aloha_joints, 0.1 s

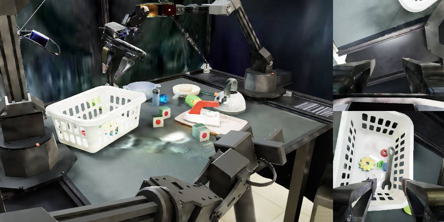R joints -12 37 -37 3 58 -42, 130 160 185, 6 54 -84, 87 38 30, 37. L joints 79 -25 35 1 79 96, 218 436 188, 2 2 -100, -95 32 -1, 46. Camera -720 629 448, 71 -59 -38, -63 -77 0
[1.371, -0.441, 0.603, 0.021, 1.382, 1.674, 0.71, -0.209, 0.641, -0.652, 0.060, 1.006, -0.733, 0.58]

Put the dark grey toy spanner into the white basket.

done
